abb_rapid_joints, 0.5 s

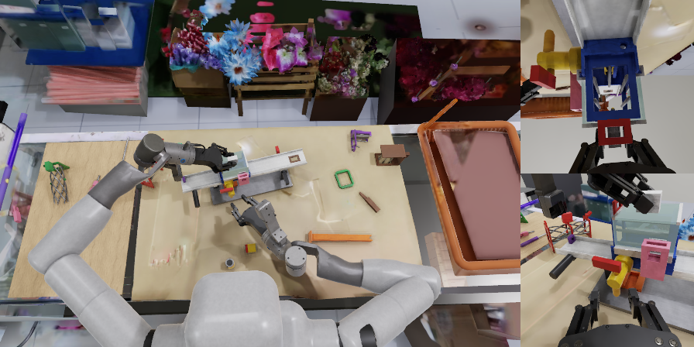R joints 43 54 -81 -133 61 4 -40, 392 20 106, 76 61 -21, 62 -79 -7, 36. L joints -94 48 89 -85 114 -32 47, 504 37 181, 17 -77 -61, 98 22 0, 24. Camera 41 -40 1125, 40 -1 -92, -3 -100 -1
T_ROB_R: MoveAbsJ [42.6,54.0,-80.9,-133.0,61.4,3.8,-39.9], vmax, fine, tool0;
T_ROB_R: g_MoveTo 35.7;
T_ROB_L: MoveAbsJ [-93.7,47.7,89.3,-85.3,114.0,-31.5,46.9], vmax, fine, tool0;
T_ROB_L: g_MoveTo 24.3;

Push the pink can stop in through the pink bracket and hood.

T_ROB_R: g_MoveTo 35.9;
T_ROB_L: MoveAbsJ [-96.7,49.2,88.7,-85.2,113.9,-33.6,50.1], vmax, fine, tool0;
T_ROB_L: g_MoveTo 26.6;
